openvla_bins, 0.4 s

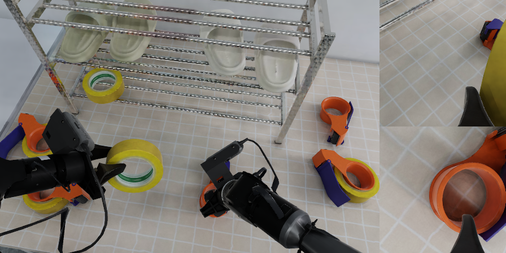R 83 156 691, -4 19 98, 84 -52 13, 51. L -157 68 597, 63 -5 77, 61 64 -46, 42. Camera 768, 0 -55 -84

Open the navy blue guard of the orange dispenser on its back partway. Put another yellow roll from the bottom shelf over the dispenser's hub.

128 128 128 129 127 128 127 125 131 126 129 126 134 0
